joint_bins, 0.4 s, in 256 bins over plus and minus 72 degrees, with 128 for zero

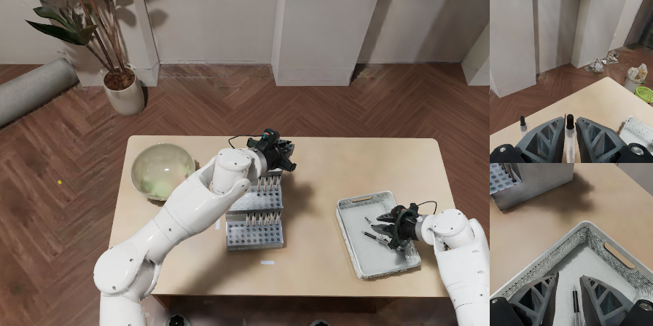R joints -10 -24 0 -62 43 11 60, 534 -368 162, 38 49 -79, 85 -52 9, 21. L joints 6 -72 -20 -67 -93 40 15, 661 -82 371, 65 -58 -49, -60 -79 15, 9. Camera 68 8 1300, 50 2 -87, 6 -100 0

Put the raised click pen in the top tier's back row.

132 121 122 130 112 139 128 64 123 128 132 138 136 129 112 0
